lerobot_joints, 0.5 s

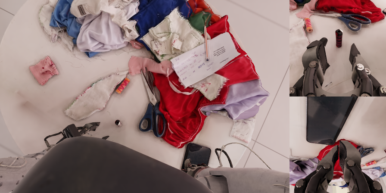R joints 11 -67 -69 -118 -136 -28 12, 222 -146 78, 11 20 -97, -50 86 12, 1. L joints 102 -52 -35 -77 63 14 48, 205 157 62, 83 -52 -22, -53 -85 1, 37. Camera 192 -1 1118, 16 8 -98, 42 -91 0
{"right_j1.pos": 11.3, "right_j2.pos": -67.0, "right_j3.pos": -69.4, "right_j4.pos": -118.1, "right_j5.pos": -136.2, "right_j6.pos": -28.0, "right_j7.pos": 11.8, "right_grip.pos": 1, "left_j1.pos": 102.0, "left_j2.pos": -51.8, "left_j3.pos": -35.4, "left_j4.pos": -76.8, "left_j5.pos": 62.6, "left_j6.pos": 14.0, "left_j7.pos": 47.5, "left_grip.pos": 31}

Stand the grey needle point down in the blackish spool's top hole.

{"right_j1.pos": 7.5, "right_j2.pos": -60.6, "right_j3.pos": -65.5, "right_j4.pos": -119.6, "right_j5.pos": -130.8, "right_j6.pos": -27.7, "right_j7.pos": 18.4, "right_grip.pos": 0, "left_j1.pos": 102.0, "left_j2.pos": -51.8, "left_j3.pos": -35.4, "left_j4.pos": -76.8, "left_j5.pos": 62.6, "left_j6.pos": 14.0, "left_j7.pos": 47.5, "left_grip.pos": 31}
